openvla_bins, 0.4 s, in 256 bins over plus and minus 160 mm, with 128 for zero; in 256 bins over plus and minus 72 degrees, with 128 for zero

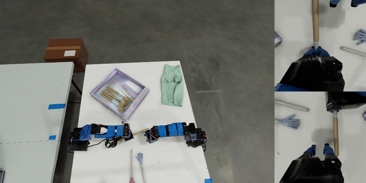R 57 262 815, -19 47 86, -27 -87 42, 25. L -48 273 838, 3 47 88, 34 82 -45, 8. Camera 911, 1 -47 -88

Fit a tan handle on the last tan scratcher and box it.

157 155 82 126 101 114 81 128 69 128 127 110 77 0
